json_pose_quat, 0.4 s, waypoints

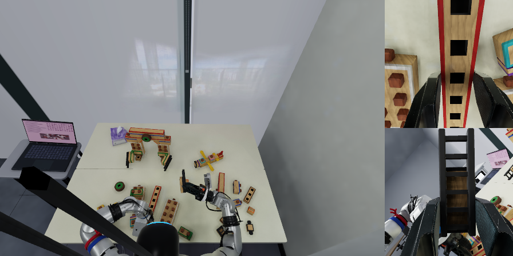R 313 -65 223, 32 92 25, 70 -5 -72, 31. L 226 113 53, 3 0 -100, 21 98 1, 31. Camera -62 -68 1000, 68 -4 -73, -3 -100 2
{"right": {"position": [0.313, -0.065, 0.223], "rotation": [0.679, -0.601, -0.124, -0.402], "gripper": 0.031}, "left": {"position": [0.226, 0.113, 0.053], "rotation": [0.017, 0.105, 0.994, 0.003], "gripper": 0.031}}

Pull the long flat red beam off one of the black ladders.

{"right": {"gripper": 0.000}, "left": {"position": [0.226, 0.113, 0.039], "rotation": [0.018, 0.102, 0.995, 0.004], "gripper": 0.000}}
